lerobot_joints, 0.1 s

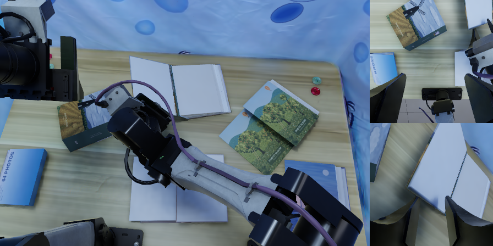R joints 60 106 66 6 32 -10, 325 134 107, 81 34 -47, 55 -71 44, 36. L joints 11 84 108 -87 6 10, 268 273 301, 47 -1 -88, -1 -100 0, 86. Camera 56 0 719, 36 6 -93, 8 -100 -4
{"right_j1.pos": 59.6, "right_j2.pos": 106.2, "right_j3.pos": 65.9, "right_j4.pos": 6.4, "right_j5.pos": 32.0, "right_j6.pos": -10.3, "right_grip.pos": 42, "left_j1.pos": 11.5, "left_j2.pos": 84.1, "left_j3.pos": 108.2, "left_j4.pos": -87.0, "left_j5.pos": 5.7, "left_j6.pos": 10.3, "left_grip.pos": 99}

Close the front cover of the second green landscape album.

{"right_j1.pos": 59.0, "right_j2.pos": 104.9, "right_j3.pos": 68.3, "right_j4.pos": -0.8, "right_j5.pos": 37.0, "right_j6.pos": 5.0, "right_grip.pos": 42, "left_j1.pos": 11.2, "left_j2.pos": 84.2, "left_j3.pos": 108.5, "left_j4.pos": -86.5, "left_j5.pos": 5.0, "left_j6.pos": 9.9, "left_grip.pos": 100}
